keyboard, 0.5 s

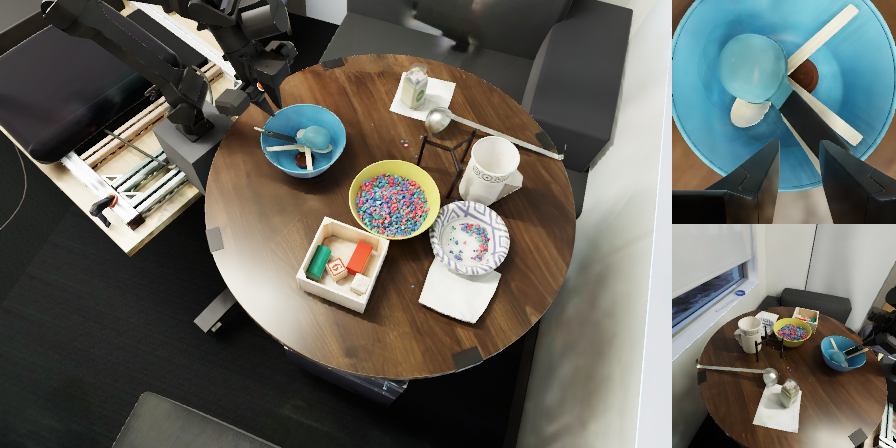R -124 742 632, 36 90 -23, -54 0 -84, 19. Camera 872, 0 89 45, 100 0 0

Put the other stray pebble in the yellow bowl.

> a33 f52 w23 k2 q4 l4
